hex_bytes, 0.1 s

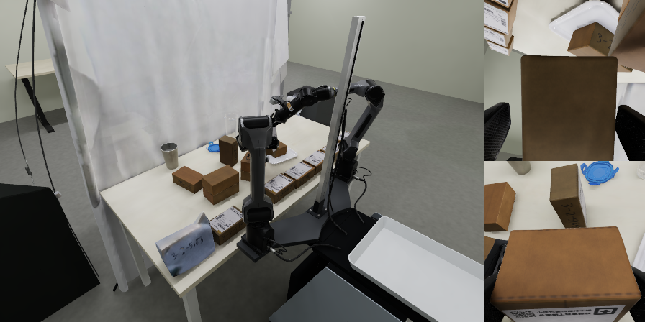R 125 550 1101, -66 72 20, 51 23 83, 83. L 121 622 1060, 51 45 73, -86 29 43, 86. Camera 815, 0 56 83, 100 0 0

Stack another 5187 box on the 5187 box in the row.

7E780881A7F87EB8054F98017F37518008008001DE
